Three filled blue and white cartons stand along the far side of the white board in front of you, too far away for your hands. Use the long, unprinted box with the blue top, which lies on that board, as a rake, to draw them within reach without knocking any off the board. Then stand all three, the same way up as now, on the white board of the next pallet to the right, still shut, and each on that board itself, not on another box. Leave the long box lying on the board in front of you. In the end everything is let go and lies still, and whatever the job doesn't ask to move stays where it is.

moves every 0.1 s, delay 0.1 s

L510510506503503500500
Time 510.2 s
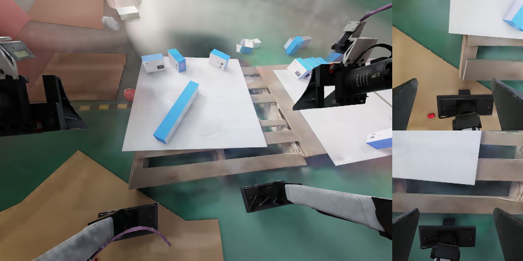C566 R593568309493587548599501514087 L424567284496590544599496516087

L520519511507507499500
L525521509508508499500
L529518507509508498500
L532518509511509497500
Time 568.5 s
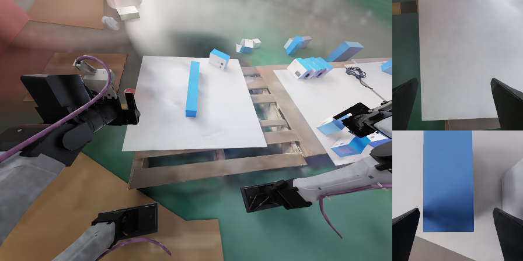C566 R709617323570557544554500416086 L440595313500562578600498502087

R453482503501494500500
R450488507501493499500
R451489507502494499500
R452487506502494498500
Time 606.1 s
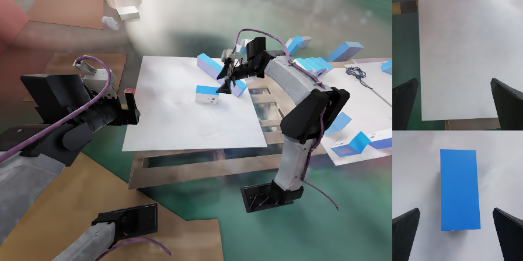C566 R532607370414549515511488599086 L440595313500562578600498501087

R500513505496504498500
R501513504496503498500
R501512504497503498500
R501512504497503498500
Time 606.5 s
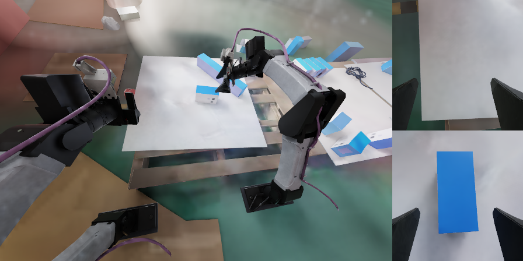C566 R531607370415550516512490599086 L440595313500562578600498501087

R502512504497503498500
R501511504498502498500
R501508503
R500502502
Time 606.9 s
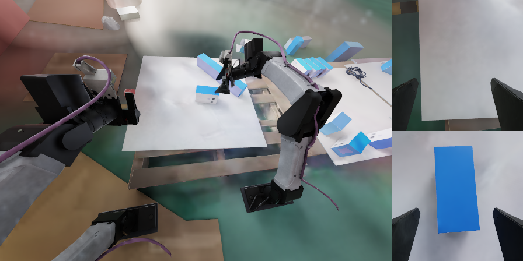C566 R532611371416551516514492599086 L440595313500562578600498501087

R500498501
R500497501
R500497500
R500498500
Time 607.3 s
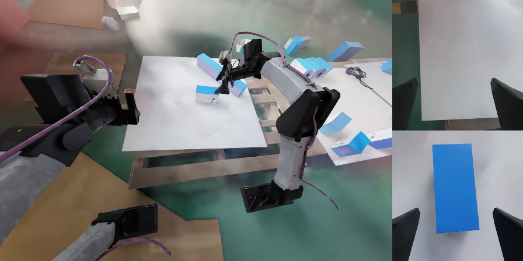C566 R532611371416552517515492599086 L440595313500562578600498501087

hold
hold
R496513500498500500500
R493526501496500500500
R491537499493500499500
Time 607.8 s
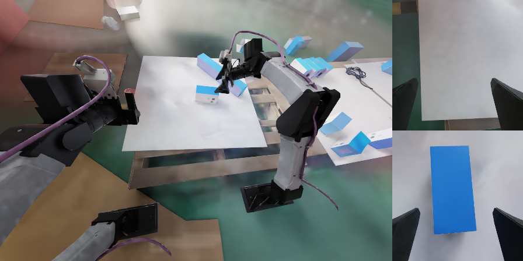C566 R531611373416551518515489598086 L440595313500562578600498501087

R494538496491500498500
R496535496492500498500
R497527498494500498500
R497523499495500499500
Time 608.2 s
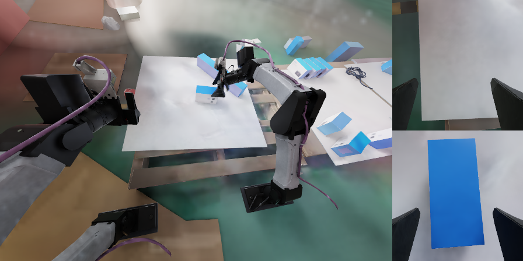C566 R529620372416553514514495599086 L440595313500562578600498501087

R496521500496500499500
R497517500496501499500
R497513501
R497511501
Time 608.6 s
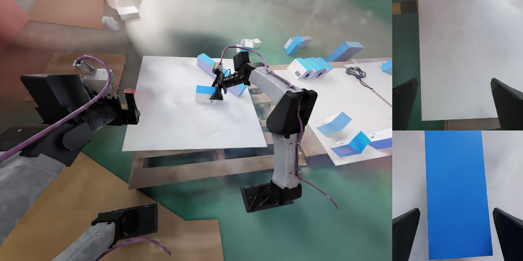C566 R528626372417554512514499599086 L440595313500562578600498501087

R498512500497500499500
R498515499496500499500
R499515498496500499500
R499511498497500499500
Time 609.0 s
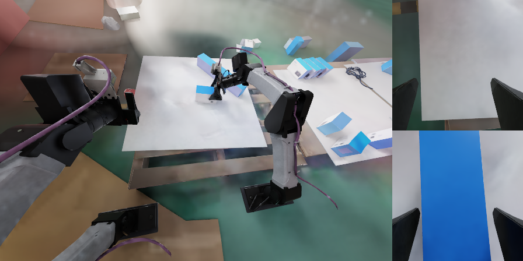C566 R527629373417555512514500599086 L440595313500562578600498501087

R500506498
R500504498
R500505498
R500505498
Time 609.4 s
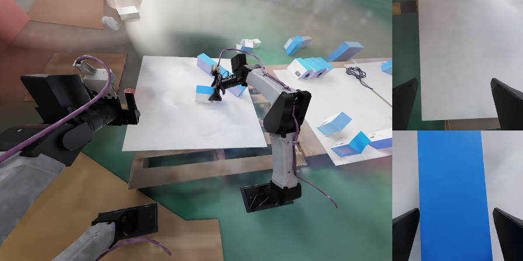C566 R527629373417555512514500599086 L440595313500562578600498501087

R501505498
R500504498
R500502499
hold
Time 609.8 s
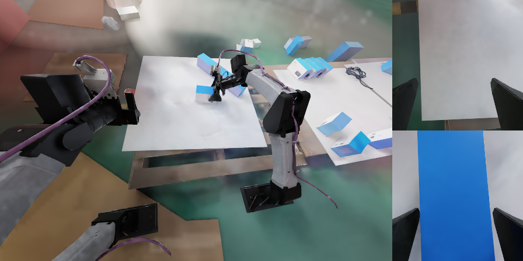C566 R527630373417555511514501599086 L440595313500562578600498501087

hold
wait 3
R500500500500500500460
R500500500500500500460
R500500500500500500460
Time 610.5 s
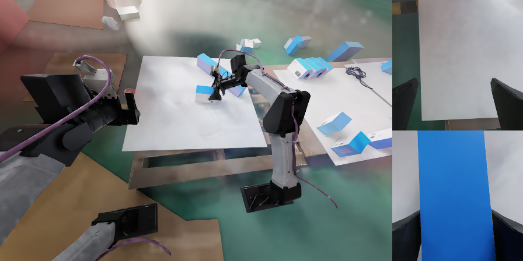C566 R527630372417555511514501599066 L440595313500562578600498501087

R500500500500500501460
R500500500500500501460
R500500500500500501460
R509478492
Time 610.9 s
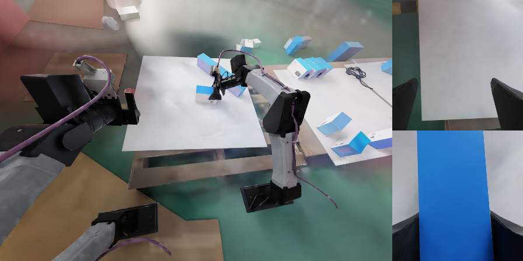C566 R527630373418556511514501599062 L440595313500562578600498501087

R517457484
R524436477
R528416477504499502490
R522422492510499503490
R527421498514503504490
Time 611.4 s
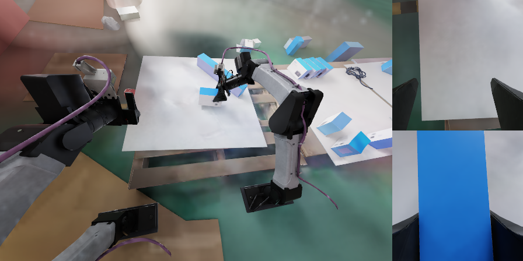C566 R532623363420559504515513598062 L440595313500562578600498501087

R532421498514506504490
R527434494510505504490
R533450498509509503490
R537469500506514502490
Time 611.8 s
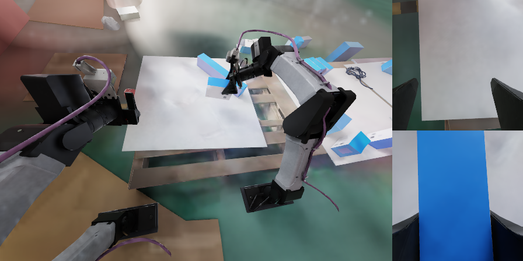C566 R541607364419557514520505598062 L440595313500562578600498501087

R544479501503519502490
R550478502501522501490
R551474502502523501490
R549472502503523501490
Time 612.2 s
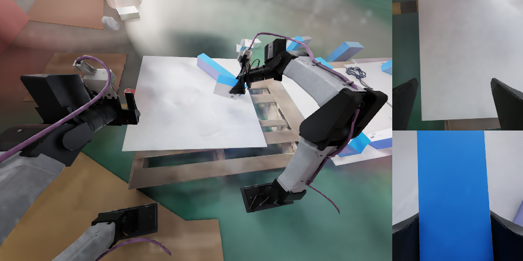C566 R554608366423557529538504592062 L440595313500562578600498501087

R548473500503523501490
R549475500503523501490
R550477499503522501490
R550478499503522500490
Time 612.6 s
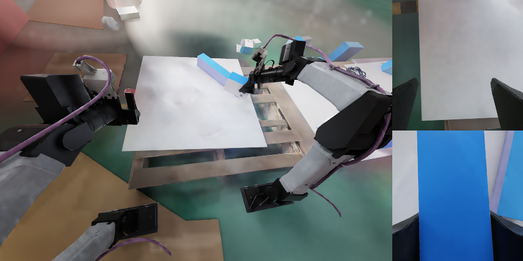C566 R571607369433557548561504579062 L440595313500562578600498501087

R550479498503522500490
R550479498504522500490
R539478497504517500490
R540479496504517499490
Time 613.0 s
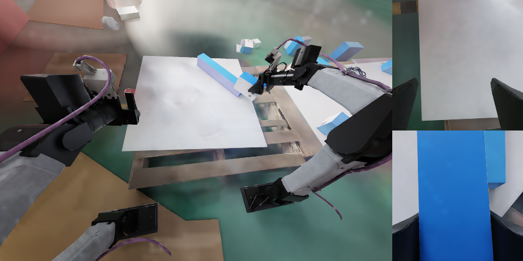C566 R584608370444558559575505567062 L440595313500562578600498501087

R542479496505518499490
R544479495505519499490
R548480494505520499490
R549481494505521498490
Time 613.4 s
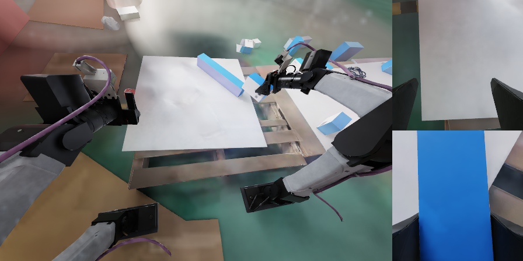C566 R596609370455558567585505553062 L440595313500562578600498501087

R546481494505519498490
R547482493505520498490
R549482493505521498490
R540480493505517498490
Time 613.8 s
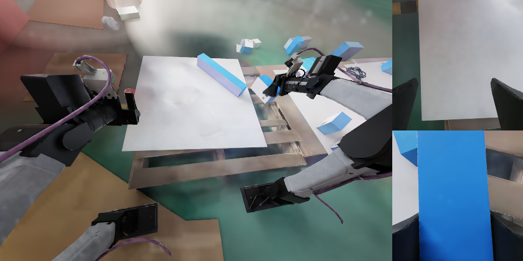C566 R611612369471559575594504533062 L440595313500562578600498501087

R541480493505518497490
R543480493505519497490
R549481492505522497490
R554482491505524497490
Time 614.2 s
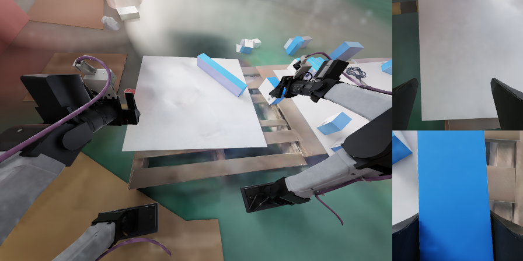C566 R621613369482559579598504519062 L440595313500562578600498501087

R555483491505524497490
R554486491504524497490
R553488491503524497490
R553493491502525497490
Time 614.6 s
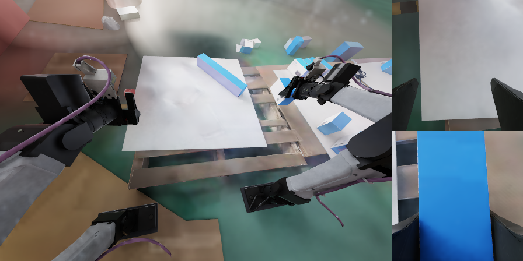C566 R637613367501558582600503497062 L440595313500562578600498501087

R555496492502525498490
R557498493502525498490
R559497494502525497490
R560490496503525496490
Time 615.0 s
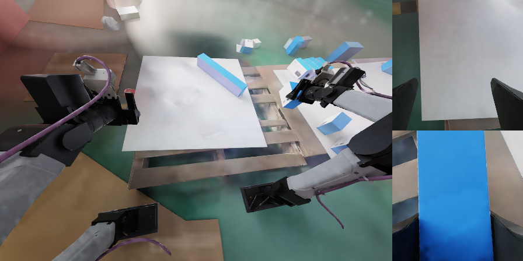C566 R650617364519560578597503475062 L440595313500562578600498501087

R560483498505525495490
R561481498505525494490
R562484497505526495490
R562486496504526495490
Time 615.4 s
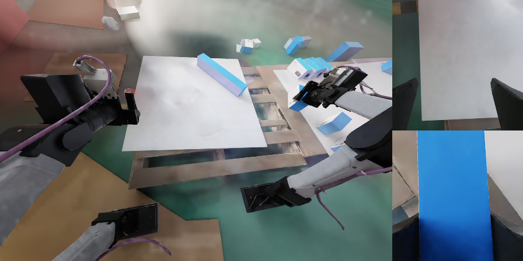C566 R665620364535561571589502455062 L440595313500562578600498501087

R554486495504522495490
R553485493503522495490
R555485493503522495490
R556484493504522495490
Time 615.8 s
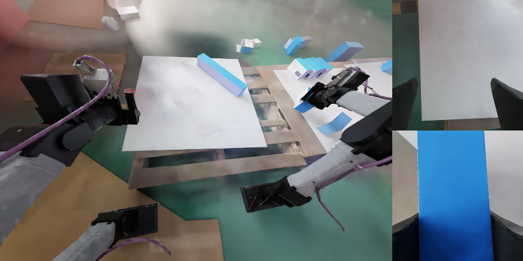C566 R678623363549561563578501438062 L440595313500562578600498501087

R558487491503523495490
R558489490503523495490
R556489491503521494490
R543486491503517494490
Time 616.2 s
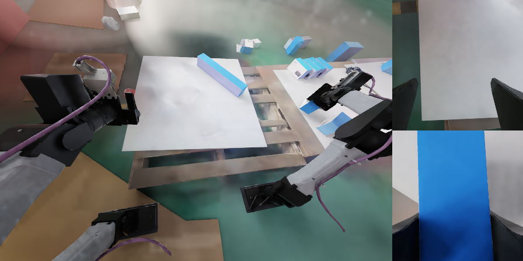C566 R694626362561560551564501423062 L440595313500562578600498501087

R534489491503512494490
R527491493503508495490
R525492495503506495490
R525492495503506495490
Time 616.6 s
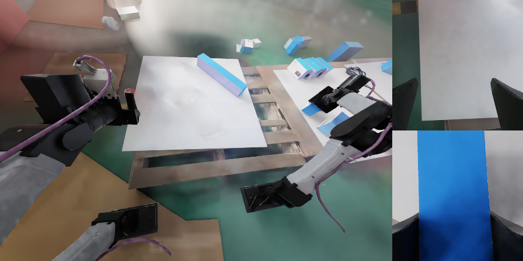C566 R699629361564561547559500419062 L440595313500562578600498501087

R524493494503505495490
R522494494502505495490
R520496493501505496490
R519497492501505496490
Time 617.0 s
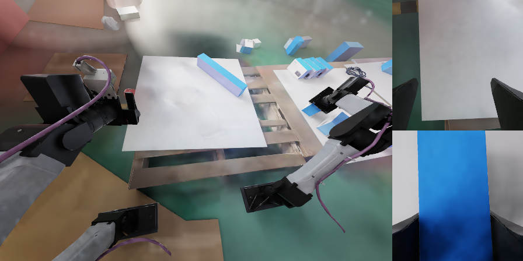C566 R702631362566559548558501419062 L440595313500562578600498501087

R520499492500505496490
R520501491500505496490
R518501490500504497490
R516501489499504497490
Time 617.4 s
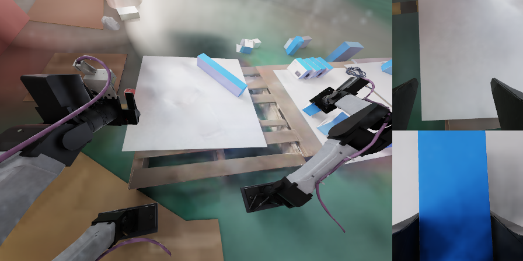C566 R703631362567557548558502418062 L440595313500562578600498501087

R515501489499504498490
R514501489499504498490
R514501489499504498490
R514501489499504498490
R513501490498504498490
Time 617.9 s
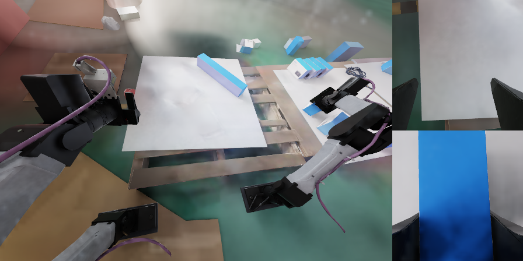C566 R704631362567556548557502418062 L440595313500562578600498501087

R510501491498503498490
R505501494
R502501496
R500501498
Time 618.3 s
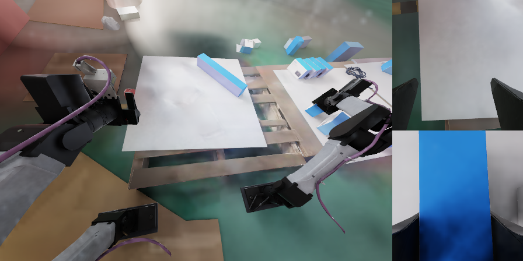C566 R707631360569556546555501416062 L440595313500562578600498501087

hold
hold
hold
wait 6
R498501500500500501525
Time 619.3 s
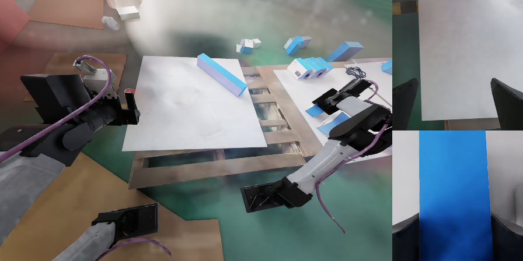C566 R707631360570555545555500416062 L440595313500562578600498501087

R498501500500500501525
R498501500500500501522
R498501502
R497501503
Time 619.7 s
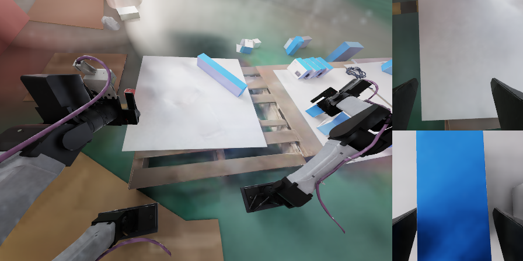C566 R708631359570556544554498416085 L440595313500562578600498501087

R498500502
R498500503
R489480497
R480459491
R473436487
R484425497508500496500
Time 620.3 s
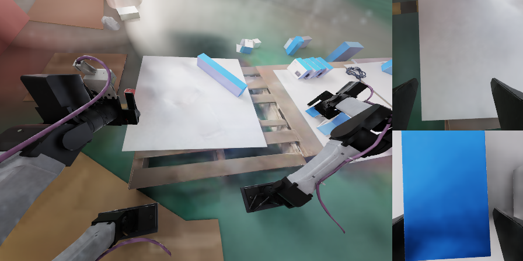C566 R702634353566564539554495416085 L440595313500562578600498501087

R485410500510500493500
R478415496508500495500
R470418491505500497500
R478434497506500496500
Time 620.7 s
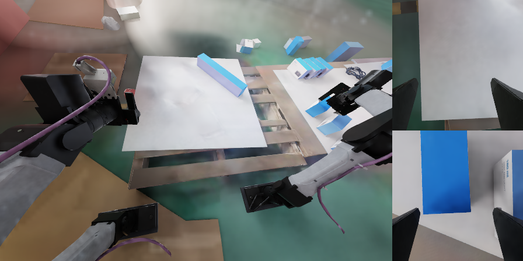C566 R697613350567561541554497416085 L440595313500562578600498501087

R488449502507500495500
R494468504506500496500
R495477503504501497500
R495478503504501497500
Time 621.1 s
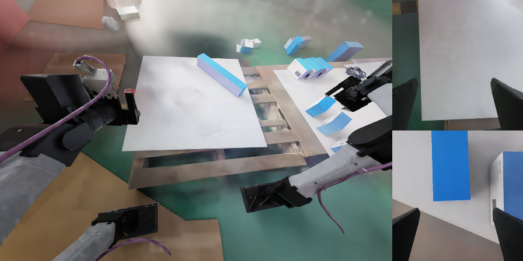C566 R696606349568559543555498416085 L440595313500562578600498501087

R495478503504501497500
R495478503504500498500
R496481502503500498500
R498487501
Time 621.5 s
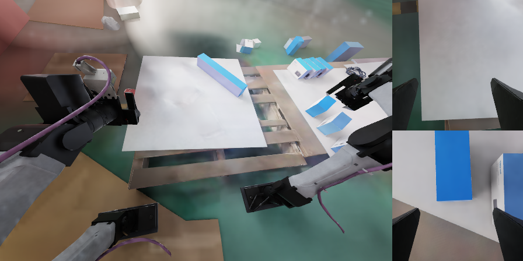C566 R695603350569557544554499416085 L440595313500562578600498501087

R500494501
hold
hold
R501498502
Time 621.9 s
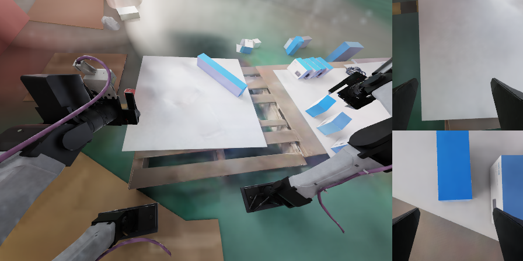C566 R694601350570557544554499416085 L440595313500562578600498501087

R501498502
R501498502
R502498502
R501499501
hold
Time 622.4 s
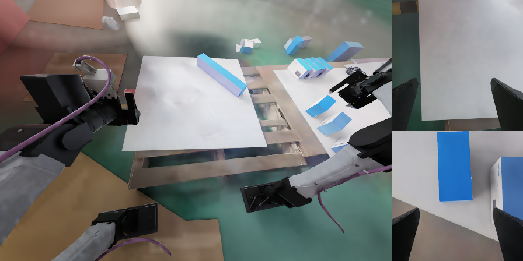C566 R694600350570556545554500416085 L440595313500562578600498501087

R500503500
R500503500
R500503500
R500503500
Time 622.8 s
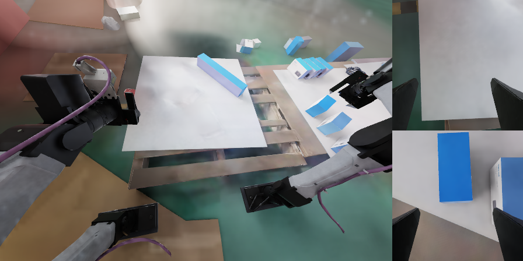C566 R694600350570556545554500416085 L440595313500562578600498501087

R500503500
R500503500
R501503500
R500503500
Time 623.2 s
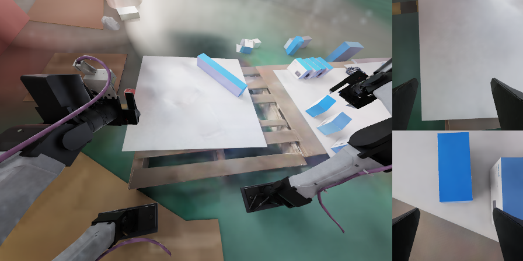C566 R694600350570556545554500416085 L440595313500562578600498501087

R500503500
R500503500
R500503500
R500503500
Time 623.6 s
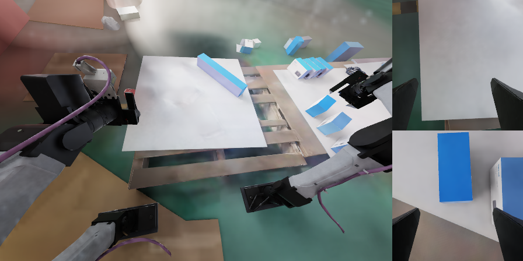C566 R694600350570556545554500416085 L440595313500562578600498501087

done
